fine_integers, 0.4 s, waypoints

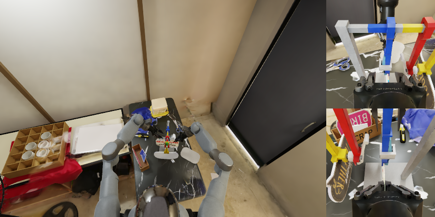R 630 -132 167, 5 57 -82, 100 -8 0, 3. L 649 -21 242, -4 -70 -71, -100 7 -1, 48. Camera -47 -12 1398, 66 -1 -75, -1 -100 1
63042,-13191,16749,-19575,-18041,-6162,277,64881,-2107,24201,16913,-18185,7077,4828

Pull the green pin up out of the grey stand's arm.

63054,-13191,16737,-19583,-18044,-6159,0,61491,-1217,26747,15680,-16344,9152,2590
